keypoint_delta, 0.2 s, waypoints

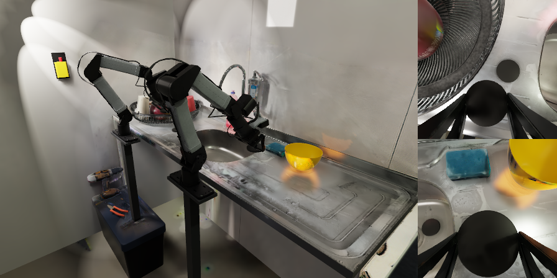R 197 452 1005, 55 79 27, 49 -3 -87, 79. L -251 417 1428, 25 89 38, 77 5 -64, 53. Camera 664, 0 39 92, 100 0 0

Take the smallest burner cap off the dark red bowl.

R525462479532476505514482506 L504495484522487489544493500
